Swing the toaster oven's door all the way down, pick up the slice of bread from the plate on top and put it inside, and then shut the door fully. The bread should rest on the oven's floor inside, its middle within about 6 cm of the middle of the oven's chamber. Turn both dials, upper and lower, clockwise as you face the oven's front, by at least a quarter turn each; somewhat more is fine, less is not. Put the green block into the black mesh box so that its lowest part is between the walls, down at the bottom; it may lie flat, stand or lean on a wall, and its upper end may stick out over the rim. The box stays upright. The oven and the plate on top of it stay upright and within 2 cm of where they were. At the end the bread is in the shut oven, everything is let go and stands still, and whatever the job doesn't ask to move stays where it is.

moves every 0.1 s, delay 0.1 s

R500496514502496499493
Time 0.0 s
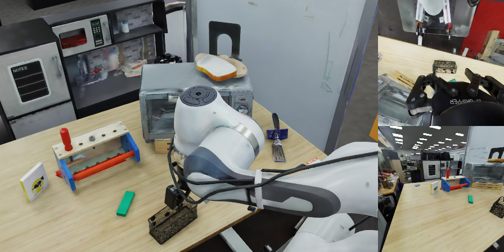C539 R501680399496599511429505430088e605615328

R500491529503492498493
R500487542505488497495
R499484550505487496494
R497482554505486495493
R496481554505486494495
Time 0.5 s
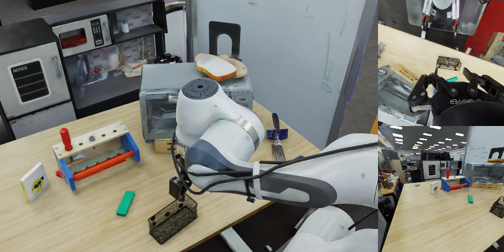C539 R502677410496599516437510423074e603612330

R496481555505485494493
R496480556505485494493
R496481555505485494495
R497480556505485494494
R497480556505485494494
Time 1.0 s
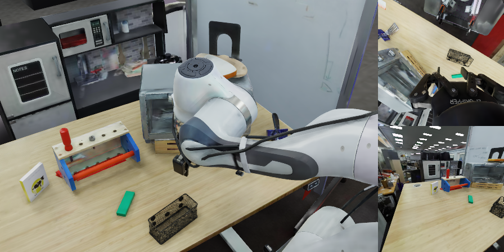C539 R502672427499597523452519415065e596607337

R497480555505486494495
R497480556505486494493
R497481557505485494493
R497481556506485495495
R497481557506485495494
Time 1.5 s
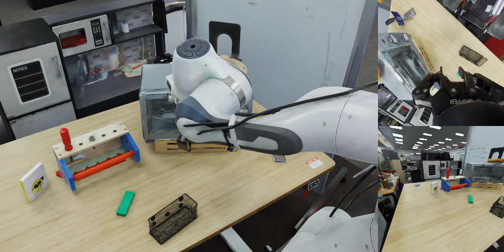C539 R501667445499596529468527409053e590603344

R497480557506485494494
R497480556506486494495
R497480557506486494493
R497481557506486494493
R498482555505486494493
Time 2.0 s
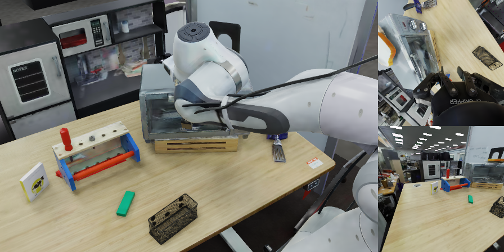C539 R501661462498594535485535407040e585600351

R498485544504489495500
R498486539504490496493
R498487534504492496493
R499487532504492497495
R499488529503493497500
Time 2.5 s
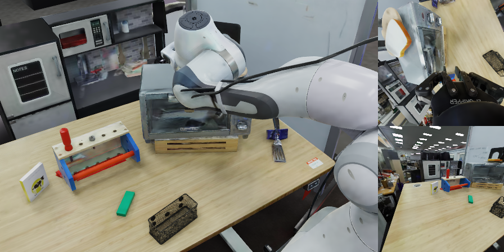C539 R501658474498592539496539408033e581599356

R499489526503494497500
R499491523503495497500
R499491522503495497500
R499492521503495497500
R500491520502496498500
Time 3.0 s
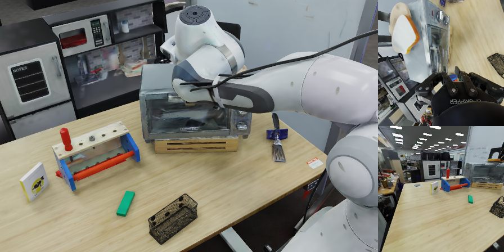C539 R500656479497591540502541409033e579599359

R500492520502496498500
R500492517502497498500
R500494514502497498500
R499494511
R500495510
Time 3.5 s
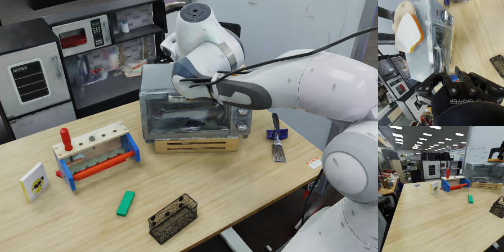C539 R500655481497591541504541409033e578598360

R500494510
R500494510
R500495509
R500497506
R500499504
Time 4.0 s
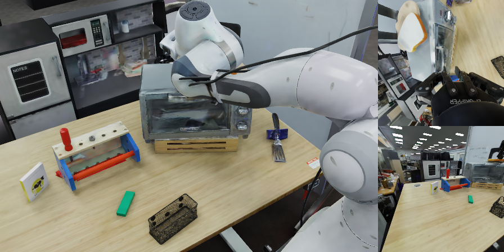C539 R500654483497591542506542410033e577598361

hold
hold
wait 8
R500505504493501500500
R500509509487501500500
R499513514481501499500
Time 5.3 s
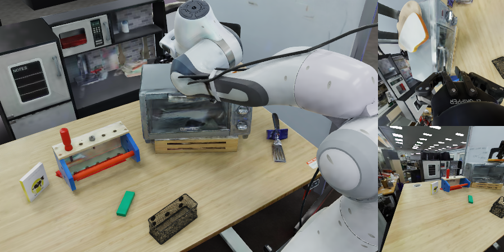C539 R501655484498592540506540408033e574598364

R496515519477501499500
R492518522476500499500
R489519523476500499500
R489525520482500499500
R489530517488500499500
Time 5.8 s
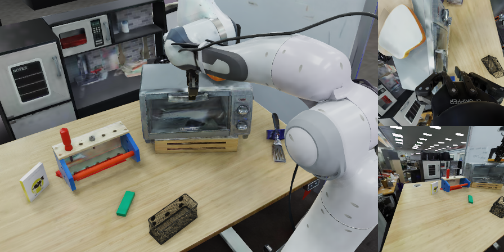C539 R502661490499599515505515401033e565599375

R491525510493499499500
R493516503495499500500
R495505500497500501488
R496499499498500502488
R496497499498500502491
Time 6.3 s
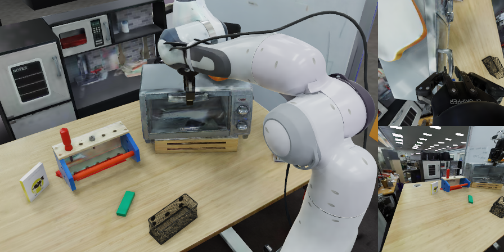C539 R501668493501599511506511401021e560601382

R496498499
R496498499
R497499499
R498500499
hold
